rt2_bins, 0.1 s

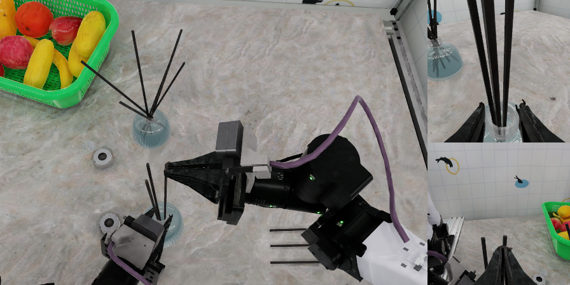R 192 -2 257, 15 99 -1, 99 -15 -1, 3. L 180 24 74, 85 -48 -21, -50 -87 -1, 28. Camera 4 -5 708, 45 -9 -89, -3 -100 9

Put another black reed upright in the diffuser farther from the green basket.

0 129 129 125 126 129 128 254 128 128 128 128 128 128 205
